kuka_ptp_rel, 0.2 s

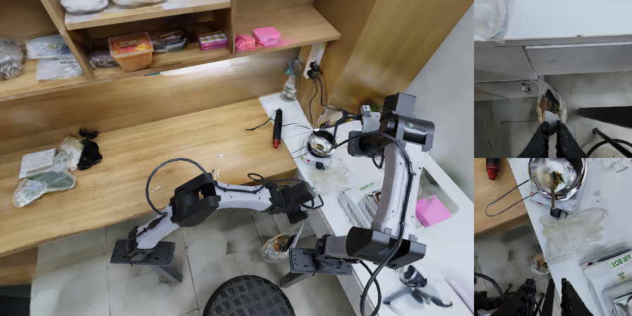R joints -14 77 99 -85 -7 -11, 271 -355 322, 46 1 -89, -2 -100 -3, 20. L joints -73 133 102 -21 -1 -1, 168 -256 54, 17 -58 -80, -96 -29 0, 8. Camera -176 -2 917, 55 0 -84, 4 -100 3

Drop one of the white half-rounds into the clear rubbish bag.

R: GRIP(19.9)
L: PTP_REL {A1 0.02, A2 -0.04, A3 -0.03, A4 0.07, A5 0.01, A6 0.00}
L: GRIP(0.0)
